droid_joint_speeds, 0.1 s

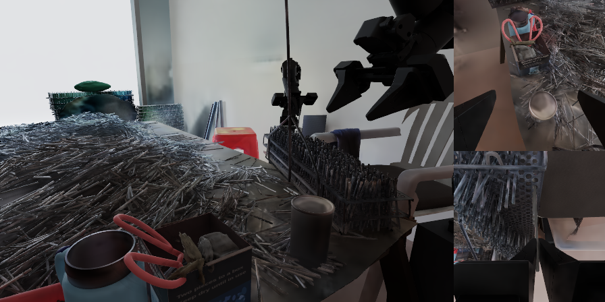R joints 60 54 48 -43 -17 161, 91 -184 190, 7 68 -73, -100 10 0, 1. L joints 1 70 73 -45 0 0, 351 446 283, 75 2 -66, 2 -100 0, 86. Camera 641 804 332, -24 -93 -27, -97 25 0

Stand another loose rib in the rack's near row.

[0.00, -0.01, -0.05, 0.05, 0.00, 0.00, 1.00, 0.00, 0.00, 0.00, 0.00, 0.00, 0.00, 0.00]
